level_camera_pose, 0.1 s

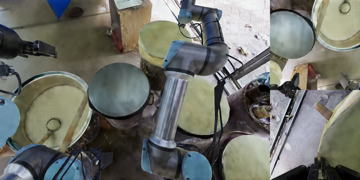R 401 664 872, 26 93 27, -64 38 -67, 9. L -299 334 280, 0 88 47, -100 0 -1, 88. Camera 750, 3 91 42, 100 -3 0
R600666468526593527436538433009 L425584320500588547400500499088

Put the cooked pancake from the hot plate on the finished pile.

R600666468526593527436537433001
